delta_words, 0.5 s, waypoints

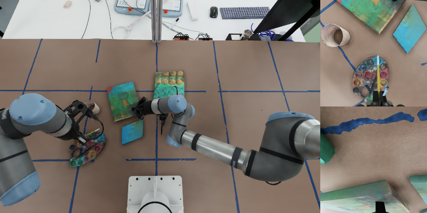R -129 795 269, -74 66 13, -17 0 -99, 0. L -322 648 90, -7 99 -9, 83 0 -56, 5. Camera 829, 2 94 34, 100 -2 0

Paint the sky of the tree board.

R right 1 down 4 near 1 tipright 1 open 1 L right 68 down 47 away 172 cw 21 tipleft 1 close 5
